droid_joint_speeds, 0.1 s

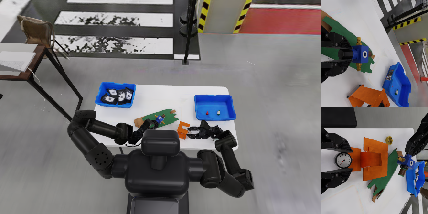R joints 12 -42 2 -103 -6 8 63, 358 -208 78, 23 76 -61, 96 -28 1, 39. L joints -87 49 -135 -128 72 -6 48, 392 44 138, 68 -47 -56, -64 -76 -14, 25. Camera -150 -28 1323, 50 3 -86, 5 -100 -1

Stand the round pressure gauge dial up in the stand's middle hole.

[-0.11, 0.09, 0.15, 0.03, 0.09, 0.05, -0.07, 1.00, 0.00, 0.00, 0.00, 0.00, 0.00, 0.00, 0.00, 1.00]
